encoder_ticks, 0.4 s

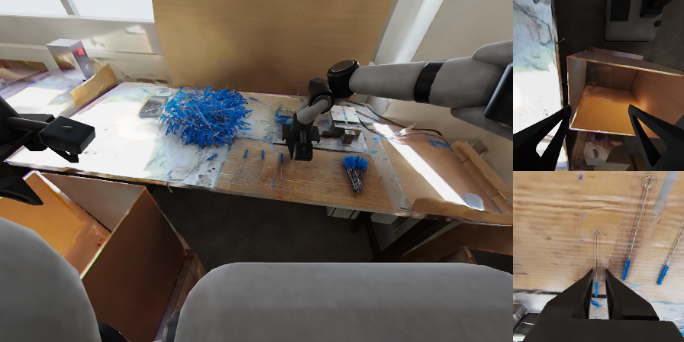R joints -78 27 -76 -71 -22 -48 -65, 512 -68 12, 0 1 -100, 8 100 1, 19. L joints -85 119 -73 -127 6 -1 -81, 281 398 163, 3 1 -100, -100 -1 -3, 89. Torso joints 440. Base. Camera 62 61 412, 69 -1 -72, 0 -100 2
1156,2355,1182,1238,1803,1507,1306,19,1082,3397,1218,602,2112,2040,1124,89,440,0,0,2048

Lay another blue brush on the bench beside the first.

1156,2354,1183,1238,1801,1507,1308,0,1082,3397,1218,602,2112,2040,1124,89,440,0,0,2049
